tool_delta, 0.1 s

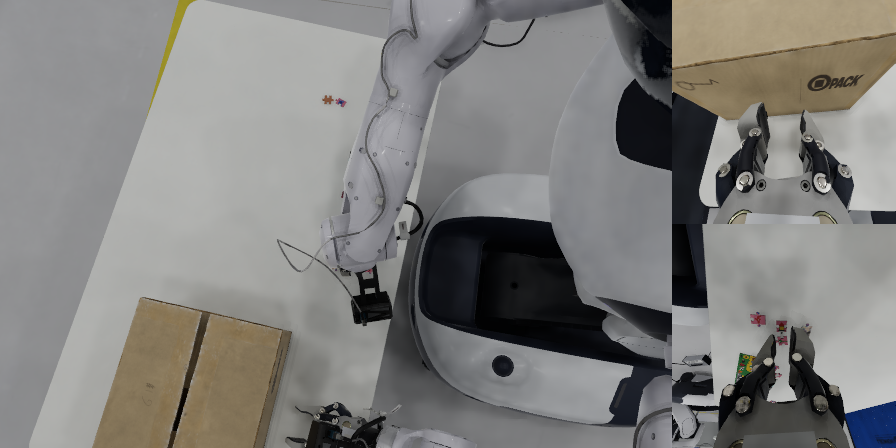R 32 938 153, 2 100 2, -99 2 -16, 18. L -63 855 -128, -90 38 20, 26 11 96, 41. Camera 968, 0 97 23, 100 0 0

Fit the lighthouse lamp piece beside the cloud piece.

R500500503500500500501 L500500500500500500501
